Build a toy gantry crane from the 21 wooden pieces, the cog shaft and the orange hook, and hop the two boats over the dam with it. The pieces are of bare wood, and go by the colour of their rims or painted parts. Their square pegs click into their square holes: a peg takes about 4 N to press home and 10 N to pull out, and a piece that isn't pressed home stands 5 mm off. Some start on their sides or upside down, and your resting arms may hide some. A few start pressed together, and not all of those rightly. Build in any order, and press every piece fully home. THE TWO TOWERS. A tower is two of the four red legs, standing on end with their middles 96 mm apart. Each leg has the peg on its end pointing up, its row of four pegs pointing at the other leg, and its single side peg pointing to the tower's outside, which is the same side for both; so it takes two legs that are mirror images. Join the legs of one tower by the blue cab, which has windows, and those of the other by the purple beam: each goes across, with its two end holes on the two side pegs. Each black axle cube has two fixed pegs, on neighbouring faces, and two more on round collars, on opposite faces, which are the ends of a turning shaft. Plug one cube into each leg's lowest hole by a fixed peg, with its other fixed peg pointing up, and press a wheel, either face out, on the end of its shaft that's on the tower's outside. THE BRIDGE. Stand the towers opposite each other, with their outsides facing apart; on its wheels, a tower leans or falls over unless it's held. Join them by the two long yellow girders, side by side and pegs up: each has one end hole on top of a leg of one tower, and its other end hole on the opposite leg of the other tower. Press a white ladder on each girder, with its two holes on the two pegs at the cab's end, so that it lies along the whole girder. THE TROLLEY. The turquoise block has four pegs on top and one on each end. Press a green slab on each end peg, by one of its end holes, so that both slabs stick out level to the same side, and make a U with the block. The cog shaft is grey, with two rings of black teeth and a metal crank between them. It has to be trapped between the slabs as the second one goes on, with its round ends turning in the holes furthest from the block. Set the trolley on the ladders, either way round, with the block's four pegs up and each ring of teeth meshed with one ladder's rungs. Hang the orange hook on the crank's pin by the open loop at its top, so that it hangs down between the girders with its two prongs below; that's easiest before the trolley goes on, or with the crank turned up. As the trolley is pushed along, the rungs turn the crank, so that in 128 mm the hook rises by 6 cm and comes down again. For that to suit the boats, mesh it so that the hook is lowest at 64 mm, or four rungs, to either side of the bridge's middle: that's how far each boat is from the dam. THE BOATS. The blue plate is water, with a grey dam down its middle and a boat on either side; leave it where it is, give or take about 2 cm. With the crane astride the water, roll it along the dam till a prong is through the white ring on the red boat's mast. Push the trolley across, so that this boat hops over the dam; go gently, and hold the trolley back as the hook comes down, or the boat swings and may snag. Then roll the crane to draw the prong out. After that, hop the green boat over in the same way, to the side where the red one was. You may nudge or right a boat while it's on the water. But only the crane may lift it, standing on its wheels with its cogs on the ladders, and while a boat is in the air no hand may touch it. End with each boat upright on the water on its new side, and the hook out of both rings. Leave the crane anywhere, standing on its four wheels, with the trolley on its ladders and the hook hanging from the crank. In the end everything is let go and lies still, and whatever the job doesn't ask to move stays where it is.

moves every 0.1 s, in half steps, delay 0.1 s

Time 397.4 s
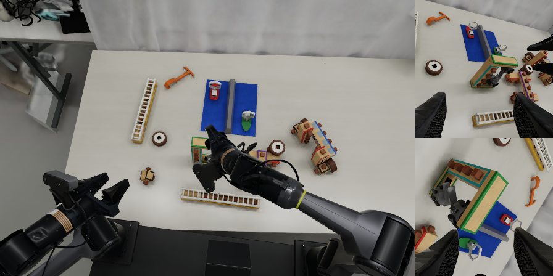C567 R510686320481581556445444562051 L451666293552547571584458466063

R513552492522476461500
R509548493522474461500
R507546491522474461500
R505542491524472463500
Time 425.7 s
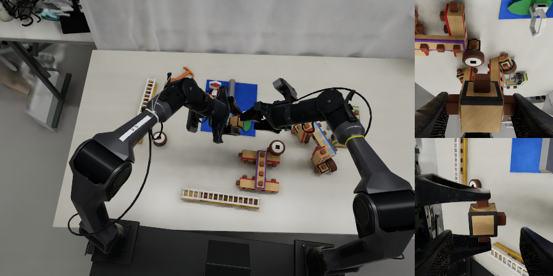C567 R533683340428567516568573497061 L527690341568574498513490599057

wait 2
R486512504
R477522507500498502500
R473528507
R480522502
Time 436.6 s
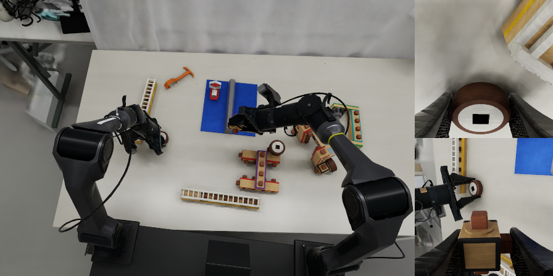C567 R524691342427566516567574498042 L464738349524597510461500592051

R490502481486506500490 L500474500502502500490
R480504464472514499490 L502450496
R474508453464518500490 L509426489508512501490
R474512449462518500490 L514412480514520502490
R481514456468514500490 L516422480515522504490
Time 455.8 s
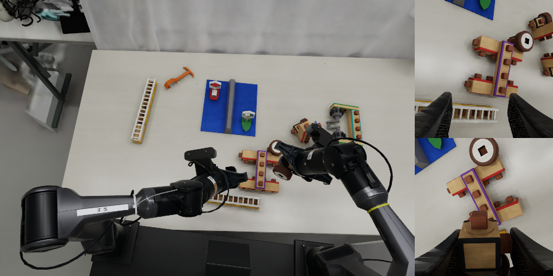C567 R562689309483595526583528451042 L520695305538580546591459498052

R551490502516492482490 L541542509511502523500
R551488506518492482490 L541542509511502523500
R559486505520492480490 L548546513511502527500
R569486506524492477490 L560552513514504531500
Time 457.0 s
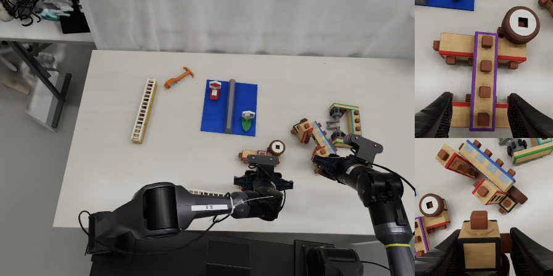C567 R593687309510586550593510465042 L548717311511582556599494489052

R537484508514494484490 L503518508505502511500
R533484506515494486490 L494508503505500507500
R531484507515494488490 L492504503505500506500
R525486507513494488490 L492504503505500506500
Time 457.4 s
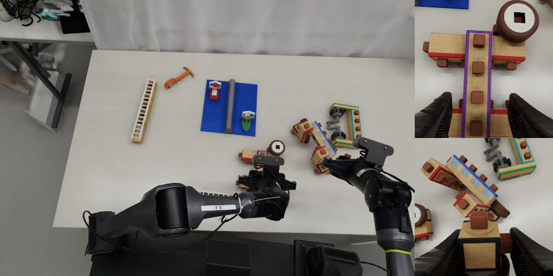C567 R599686309515582555595504468042 L549719312510582556599497488052

R521486506511496491490 L492506503505500506500
R519486506511496491490 L494506501505500506500
R519486506511496491490 L496504498
R517486506511496491490 L498504498
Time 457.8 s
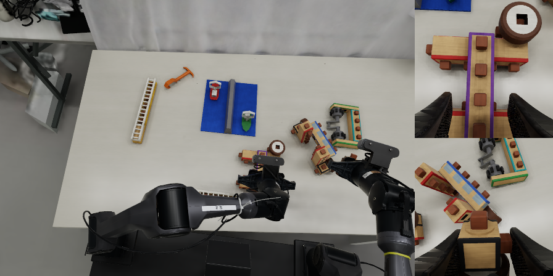C567 R602686309517580558595502469042 L548719312508581558599500487052

R517486506511496493490
R511486507509498495490
R505486507507498495490
R503486506506498495490
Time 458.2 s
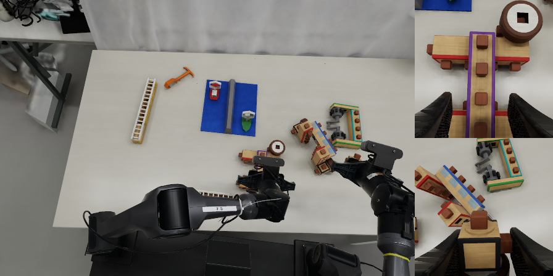C567 R604686310518578560595500470042 L548719312507581558599500487052

R501488506506498497490
R501488506506498497490
R503488506
R502490504
R500492504
R500494502
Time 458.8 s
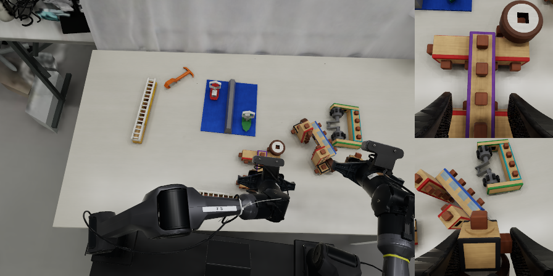C567 R604685310519577561596500471042 L548719312507581558599500487052

hold
hold
L501516510
L504528518
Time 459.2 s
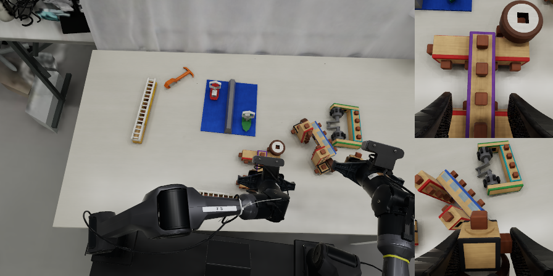C567 R604684310519577561596500471042 L548720313507581558599500487052

L505534524
L506526519
L504520522
L504516520
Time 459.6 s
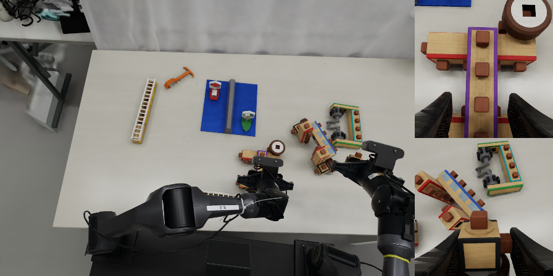C567 R605684310519577561596500471042 L549725314506581558599502487052

L504516520
L504516520
L504512516
L504512516
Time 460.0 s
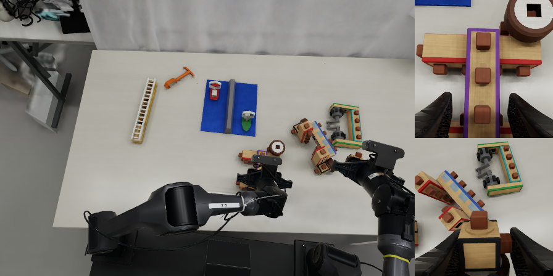C567 R605684310519577562596500471042 L549727316506581558599502487052

L506512515
L506510513
L506506513
L505502511
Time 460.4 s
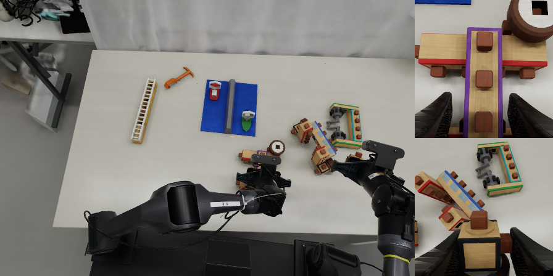C567 R605684310519577562596500471042 L549729317506581558599502487052

L505500509
L507498509
L505498507498500496460
L505498507498500498460
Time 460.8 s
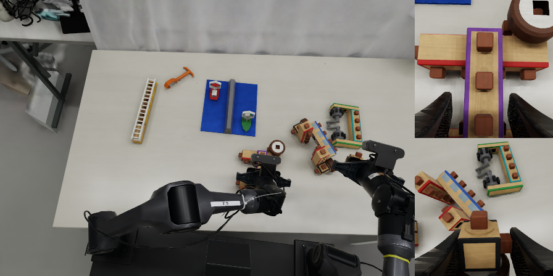C567 R605684310519577562596500471042 L549730318506581558599502487037

L505498507498500498463
L503498506498500498470
L502498504498500498470
L502498502498500498470
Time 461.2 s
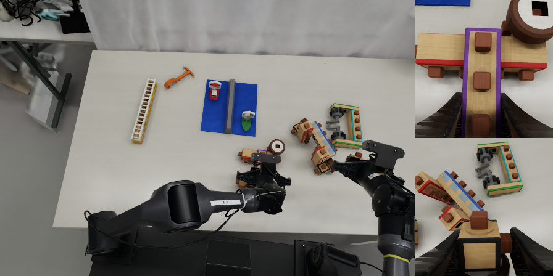C567 R605684310519577562596500471042 L549730318507581558599501487031

hold
hold
hold
hold
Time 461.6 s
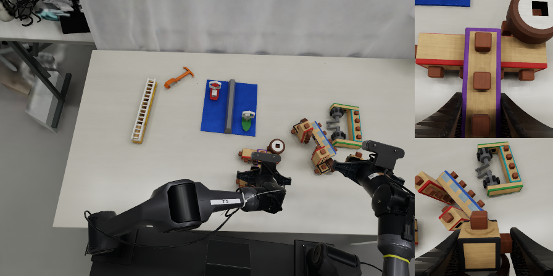C567 R605684310519577562596500471042 L549730319507581558599501487031

L500476500
L502452502
L506426501502500498490
L510402501504500496490
L510408501505500493490
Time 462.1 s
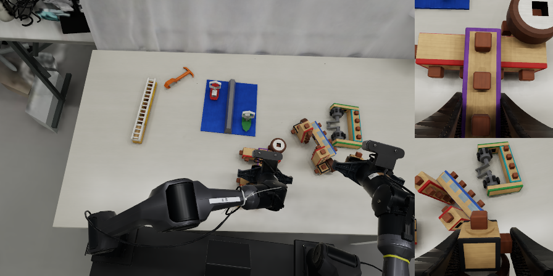C567 R605684310519577562596500471042 L550724319507582556599501486031

L508404501503500494490
L506402499503500494490
L504396500503500494490
L489398509494496487490
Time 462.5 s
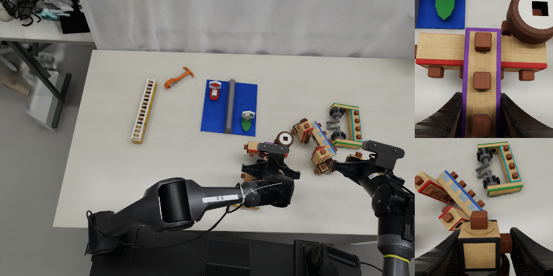C567 R605684310519577562596500471042 L552713319509582556599499486031

L476406517486490480490
L463438526479482474490
L455468529476478470490
R471498509498508514490 L455490527476476470490
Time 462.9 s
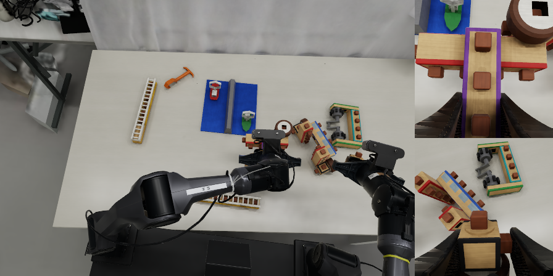C567 R605684310519577562596500471042 L546701323514586548599487495031

R442494517495514529490 L462494522476474467490
R422494523492520539490 L466488520478472464490
R420498521491522541490 L466482520480472462490
R418502521489524544490 L468480520482472462490
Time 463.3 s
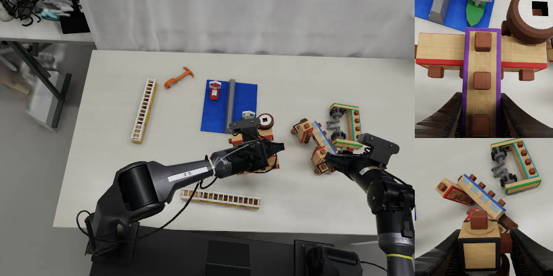C567 R595681313511578561593514465042 L539703327520590540596474511031

R418502519489524544490 L468480520484470464490
R416500522489524544490 L468478518486468463490
R416500522489522544490 L466476518486468463490
R414498522489522544490 L466474518488468463490
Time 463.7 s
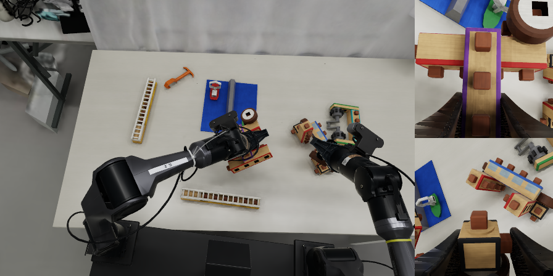C567 R582680318499582557581534453042 L532703330528589535587461531031

R412500522489522544490 L466474520488468461490
R412500522489522544490 L466474520490466463490
R412500522489522544490 L464472520492466463490
R410496524491522545490 L464472520492466463490
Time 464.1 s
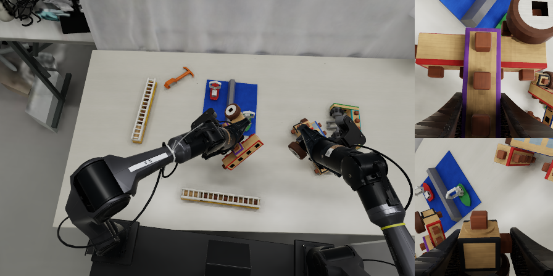C567 R566678322484582554562551441042 L523701334537586535569450552031

R408494527491522545490 L462470522494464462490
R411494528493522545490 L460470523496464464490
R411494528493522543490 L458470523496464464490
R411494528493522543490 L456472523496462464490
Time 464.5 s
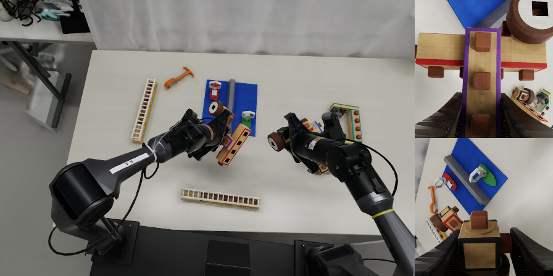C567 R551677326470578554540562433042 L514700338543582539547443568031

R411492528491522543490 L454472523498462466490
R411492528491522545490 L452472522500462466490
R411492528493522545490 L448470522500460466490
R417494528493522541490 L470474518503474475490
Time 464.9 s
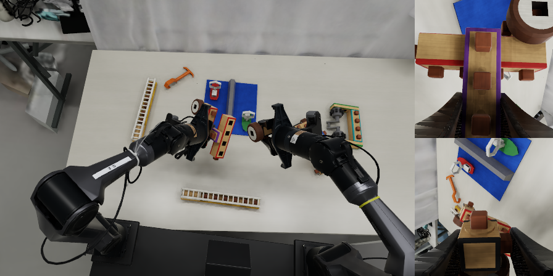C567 R539675330460573556519566427042 L506699340545577545525441576031

R426494525494518537490 L489476511504486483490
R438496521495516531490 L505478506507496489490
R459500513496510519490 L506478503505498491490
R467506512495506513490 L506480503505500493490
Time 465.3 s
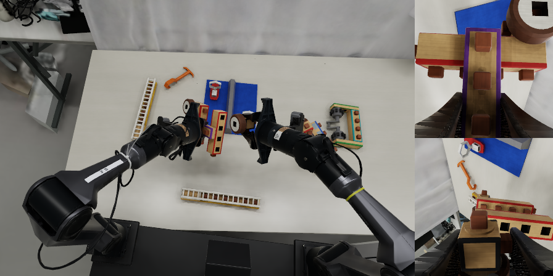C567 R527673334452565559497566425042 L502698342546575548514440579031

R471510513497504510490 L506480503506500495490
R471512513497504508490 L507482505506500495490
R473510513497504508490 L504488504
R475508511499504506490 L504492502
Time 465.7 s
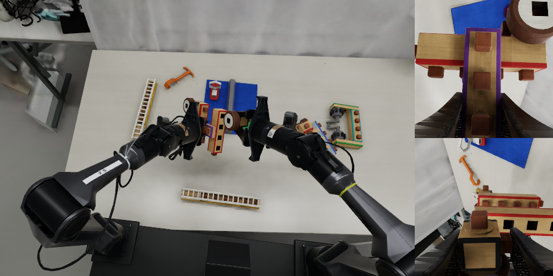C567 R524674336450563559492565424042 L503696342547573550512439578031

R479508510499504506490 L504496502
R479510508499502506490
R479510508499502506490
R483510506
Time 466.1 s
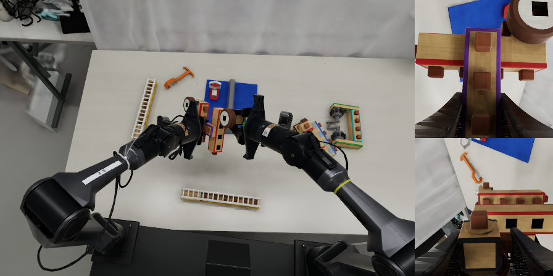C567 R522675338449562560489564424042 L503696342547572550512438578031

R486508504
R492506501
R492506501
R494506501
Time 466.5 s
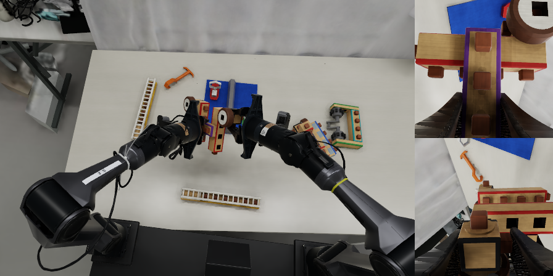C567 R520675338449561560487564424042 L503695342548572551512438577031

R494506501
R494506501
R496504498
hold
hold
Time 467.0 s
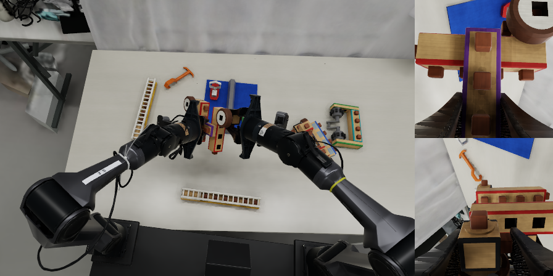C567 R519676338448561560488564424042 L503695342548572551512438577031

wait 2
R498502498498498498490
R496502498
R494506501
R494508501
R494510503
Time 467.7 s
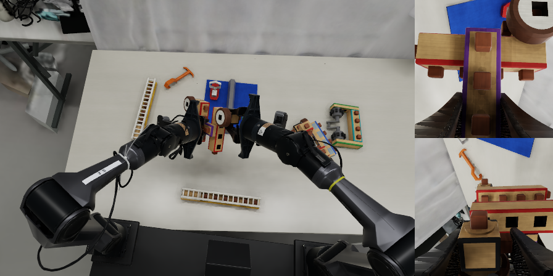C567 R519676339448562559488563424042 L503695342548572551512438577031

R494508505
R496504502
hold
hold
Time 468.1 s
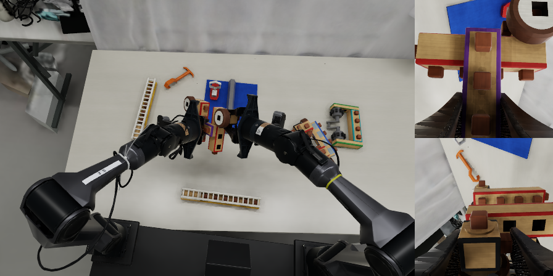C567 R518677339449562559488563423042 L503695342548572551512438577031

hold
R496500502500498498490
R496500504
R496502504
R496506502
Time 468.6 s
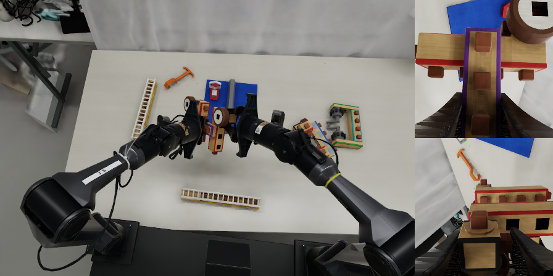C567 R518677340448562559488563423042 L503695342547572550512438577031

R496508500
R496508502
R496506502
R496504502
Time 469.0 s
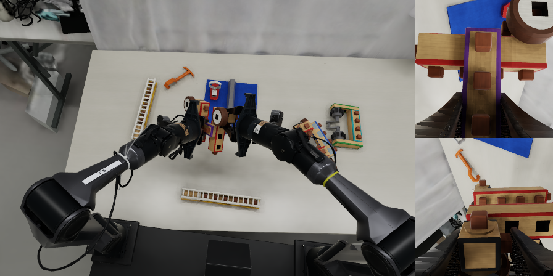C567 R517678340449563558489563423042 L503696343547572550512438577031

R496506504
R495506507
R494506505
R496502502
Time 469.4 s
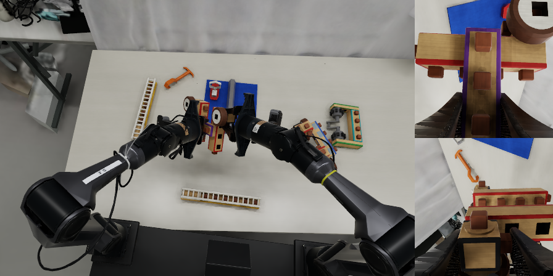C567 R517679341449563558489562423042 L503696343547572550512438577031

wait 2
R496502504
R493506507
R495512507 L504492498502502500490
R494516505500498498490 L509488495504504500490
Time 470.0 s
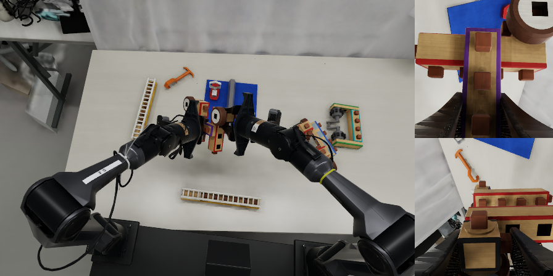C567 R516679342449563558489563423042 L503696343547572551511438578031

R496518502 L511484495506506497490
R498522500496498496490 L515480494508508497490
R498524498496500496490 L519474494510510497490
R498526498494500497490 L521470492512510497490
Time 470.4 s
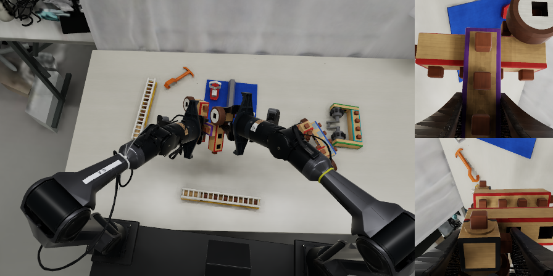C567 R516680342448563558490563423042 L503696343547572550512438577031

R498526498494500497490 L521470492509508495490
R498526498496498496490 L521470492509506495490
R498524498496498496490 L521470492509508495490
R498524498495498494490 L521470492509506495490
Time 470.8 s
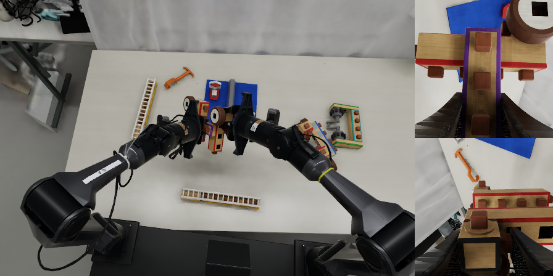C567 R516680342448563558490563423042 L503696343547572551512438577031

R498524498495500494490 L521470492509508495490
R498524498496500496490 L521470492507506493490
R498524498496500496490 L519472494509508495490
R498524498 L519470494509508495490
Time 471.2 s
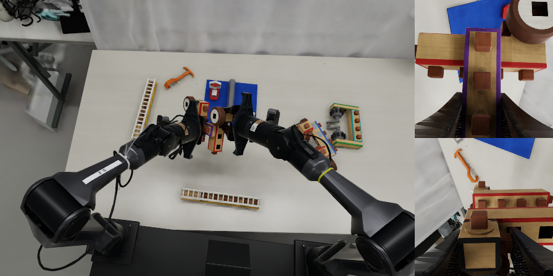C567 R516680342449563558490563423042 L503696343547572551512438577031

R498524498 L521470494509508495490
R498524498 L521470494509508495490
R498524498 L519470494509508495490
R498524498 L519470494509508495490
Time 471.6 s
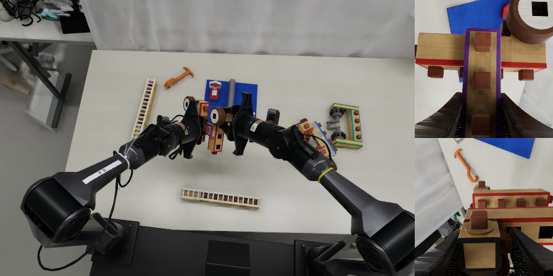C567 R516680342449563558490563423042 L503696343547572550512438577031

R498524498 L519470494509508495490
R498524498496498496490 L521472494509506495490
R498524498 L521472494510506497490
R500518500 L515478494508504497490
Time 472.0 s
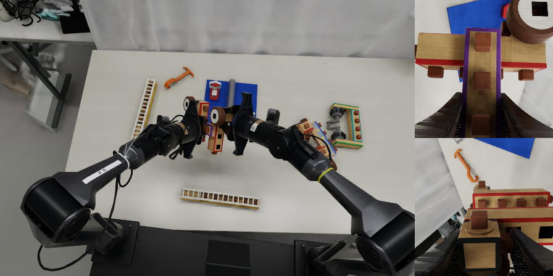C567 R516680342448563558490563423042 L503696343547572551512438577031

R500514498498500496490 L509484495504504498490
R500510498 L507488495
R500508498498502500490 L504492498502502498490
R502504500 L502498498500502500490
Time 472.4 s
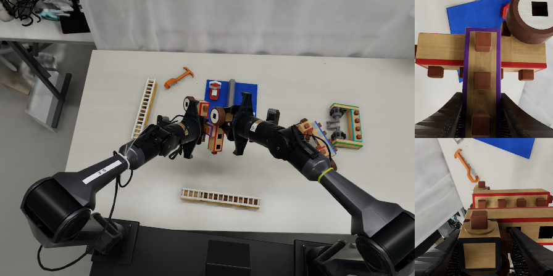C567 R516680342449563558490562423042 L503696343548572551512438577031

R502500500 L498502498500500500490
R502498500 L496504498498498500490
L496504498
L496504498
R502500500500500500521 L496504498
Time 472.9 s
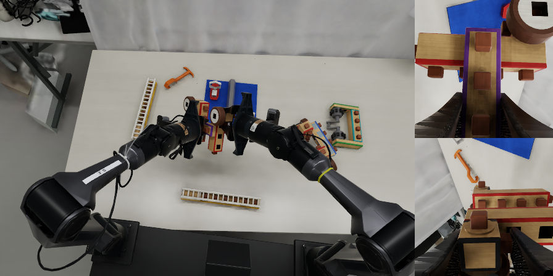C567 R516680342449563558490562423042 L503696343548572551512438577031

R502500500500500500521 L496504498
R502500498500500500517 L496504498
L490504503
L490504503
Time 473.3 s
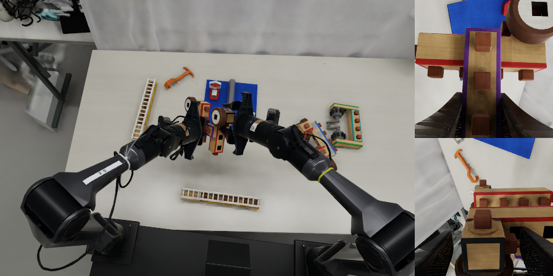C567 R516680342449563558490563423061 L504696342548572550513438577031

L490504503
L492504501
L494504501
L494502501
L496502500
